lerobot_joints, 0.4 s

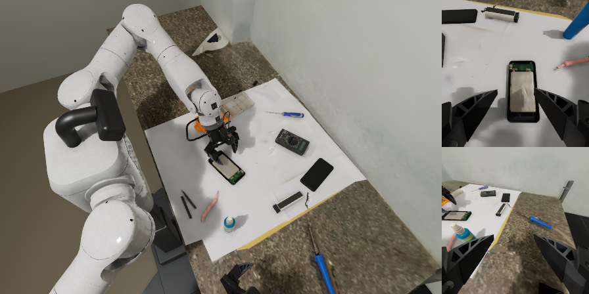R joints 10 57 -7 -128 55 31 47, 252 -423 177, 76 28 -59, 35 -94 1, 80. L joints 163 49 -149 -118 -96 40 4, 363 4 62, 16 -42 -89, -94 -34 -1, 80. Camera 147 -402 919, 21 46 -86, 91 -42 0
{"right_j1.pos": 10.3, "right_j2.pos": 57.4, "right_j3.pos": -6.9, "right_j4.pos": -128.4, "right_j5.pos": 54.5, "right_j6.pos": 30.6, "right_j7.pos": 47.4, "right_grip.pos": 100, "left_j1.pos": 162.6, "left_j2.pos": 49.2, "left_j3.pos": -149.1, "left_j4.pos": -117.8, "left_j5.pos": -95.8, "left_j6.pos": 40.2, "left_j7.pos": 4.2, "left_grip.pos": 100}

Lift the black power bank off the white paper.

{"right_j1.pos": 10.3, "right_j2.pos": 57.4, "right_j3.pos": -6.9, "right_j4.pos": -128.4, "right_j5.pos": 54.5, "right_j6.pos": 30.6, "right_j7.pos": 47.4, "right_grip.pos": 100, "left_j1.pos": 163.8, "left_j2.pos": 53.5, "left_j3.pos": -148.2, "left_j4.pos": -117.5, "left_j5.pos": -98.4, "left_j6.pos": 39.4, "left_j7.pos": 7.1, "left_grip.pos": 100}
